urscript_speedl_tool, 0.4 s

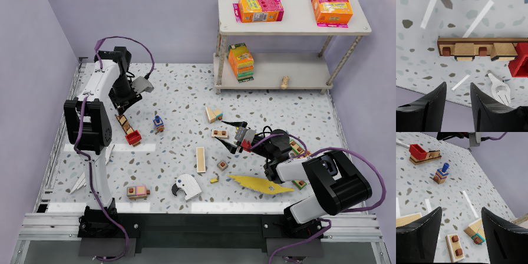R 83 795 459, -91 -7 40, 38 -50 78, 54. L -295 860 583, -2 100 1, 54 2 -84, 34. Camera 961, 0 87 49, 100 -1 0

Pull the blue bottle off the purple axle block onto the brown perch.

speedl(in_tool([0.000, 0.000, 0.000, 0.00, 0.00, 0.00]), a=5) # right
rq_move(98) # right
speedl(in_tool([0.122, 0.073, -0.031, 0.02, 0.03, 0.10]), a=5) # left
rq_move(155) # left
